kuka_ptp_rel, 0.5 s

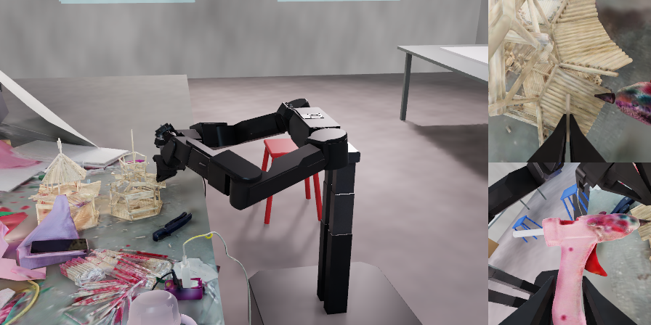R joints -66 31 59 -72 -127 43 80, 572 -66 146, -35 88 -33, 85 14 -51, 29. L joints 83 -31 -75 87 73 -6 -66, 667 64 123, 43 -39 -81, -84 -51 -20, 3. Torso joints 180. Base. Camera 689 1888 840, -16 -93 -34, -99 17 0

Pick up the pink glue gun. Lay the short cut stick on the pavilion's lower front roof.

R: GRIP(0.0)
L: PTP_REL {A1 -0.46, A2 0.01, A3 -0.20, A4 -0.05, A5 -0.39, A6 0.00, A7 0.52}
L: GRIP(0.0)
